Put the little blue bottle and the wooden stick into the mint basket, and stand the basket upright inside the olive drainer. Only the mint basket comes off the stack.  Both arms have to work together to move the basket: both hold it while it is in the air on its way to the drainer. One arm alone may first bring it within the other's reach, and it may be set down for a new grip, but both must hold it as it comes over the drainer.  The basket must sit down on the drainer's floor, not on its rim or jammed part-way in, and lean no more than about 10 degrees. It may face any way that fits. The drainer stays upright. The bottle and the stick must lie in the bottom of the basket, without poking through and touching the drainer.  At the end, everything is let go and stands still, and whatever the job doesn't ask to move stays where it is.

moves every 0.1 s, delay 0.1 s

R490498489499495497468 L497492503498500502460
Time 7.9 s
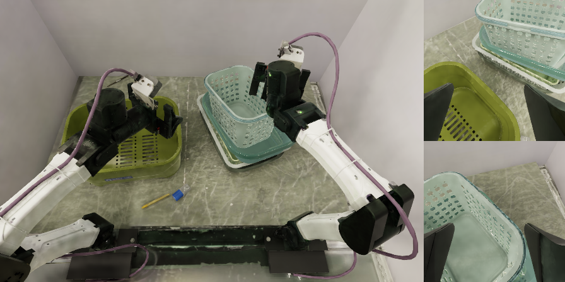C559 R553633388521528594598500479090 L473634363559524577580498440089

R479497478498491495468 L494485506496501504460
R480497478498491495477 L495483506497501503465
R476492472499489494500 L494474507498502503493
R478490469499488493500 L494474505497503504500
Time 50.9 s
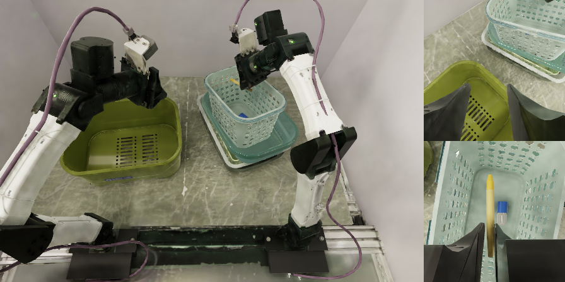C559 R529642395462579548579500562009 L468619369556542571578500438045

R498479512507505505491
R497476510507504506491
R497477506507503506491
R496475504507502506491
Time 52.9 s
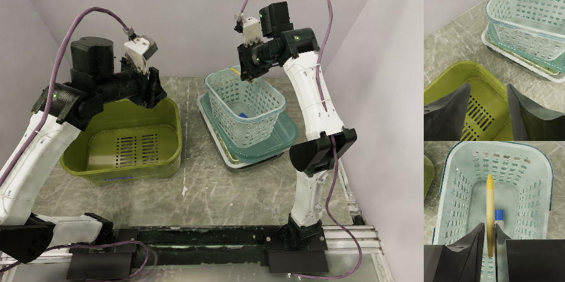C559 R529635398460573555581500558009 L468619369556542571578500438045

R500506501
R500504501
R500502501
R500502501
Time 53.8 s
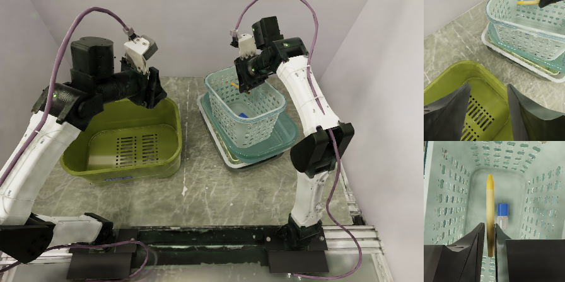C559 R530649397463580546581504558009 L468619369556542571578500438045

R498522499501501500491
R497526499501501499491
R496530500500501499491
R496530500500501498491
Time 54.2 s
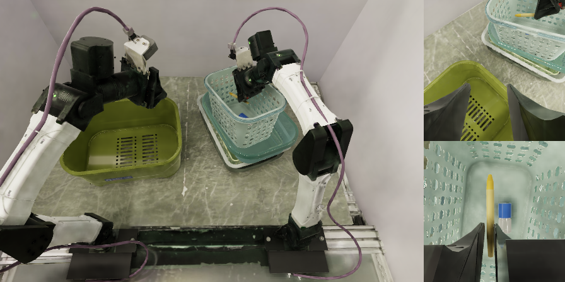C559 R530661396464584542582506557009 L468619369556542571578500438045

R495515502503501499491
R495515503503501498491
R495517503502500498491
R497521502
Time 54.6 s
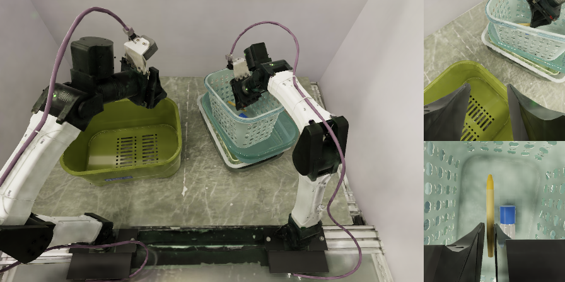C559 R529671396466585540582507557009 L468619369556542571578500438045

R497519501501500497491
R498518501
R497514502501500497491
R497515502
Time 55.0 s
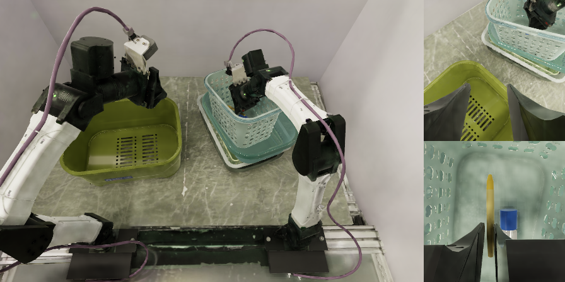C559 R529676395466586539582506557009 L468619369556542571578500438045

R498515501499500497491
R498516500499500497491
R498516499498500497491
R498517498498500497491
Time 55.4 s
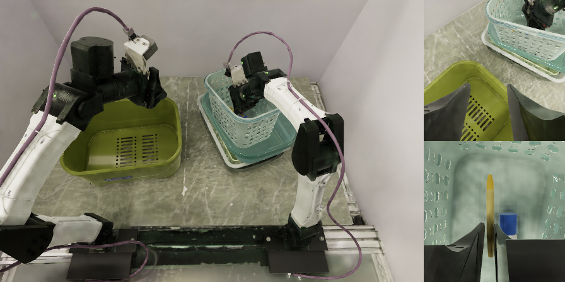C559 R529679396467586540582506557009 L468619369556542571578500438045

R498516499498500497491
R498516499498500497491
R498514499498500497491
R498512498499500497491
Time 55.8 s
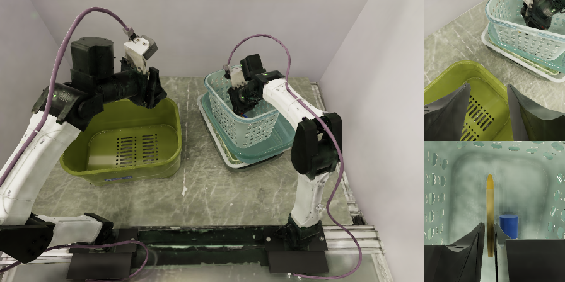C559 R529681396467586539582506557009 L468619369556542571578500438045

R499509498499500497516
R499508498499500497516
R498506498499500497515
R498506498
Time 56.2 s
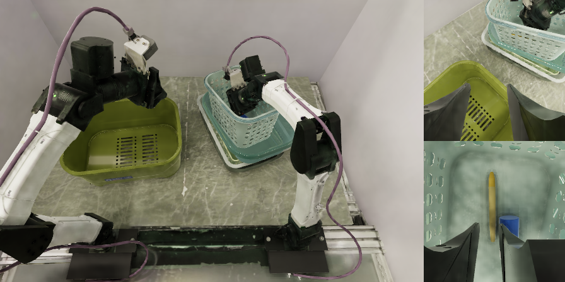C559 R529682396467586538582506557023 L468619369556542571578500438045

R498505498
R500504499
R501502500
hold
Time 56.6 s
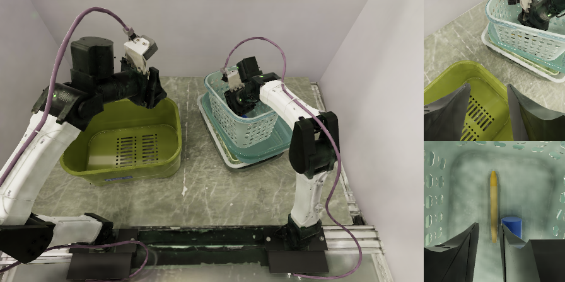C559 R528684396469587538582504557024 L468619369556542571578500438045

hold
hold
hold
hold
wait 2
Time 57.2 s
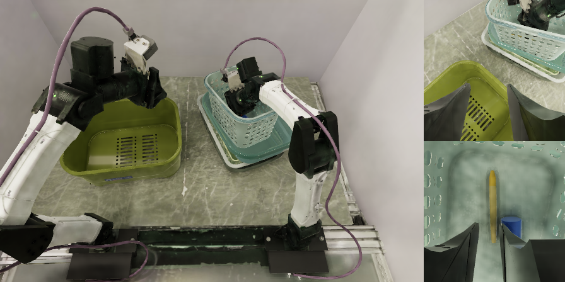C559 R528684395470588538582504557024 L468619369556542571578500438045

R500498500
R500498501
R500498501
R500498501
R500498501
R500498501
R500482501503500502500
R501465502505500503500
R501443502507500505500
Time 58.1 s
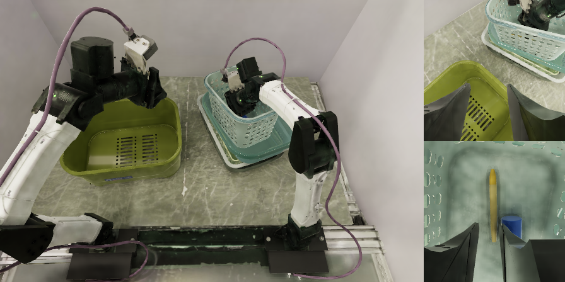C559 R529684395470588537582504557024 L468619369556542571578500438045

R501423502510500507500
R501410500511500508500
R502428496509500507500
R503429494508500507500
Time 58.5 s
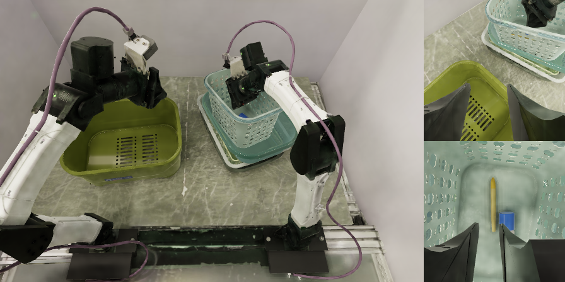C559 R527666398466583545582503557024 L468619369556542571578500438045

R501437489506500506500
R498431489508500506500
R487440485512502507500
R479456478514504506500
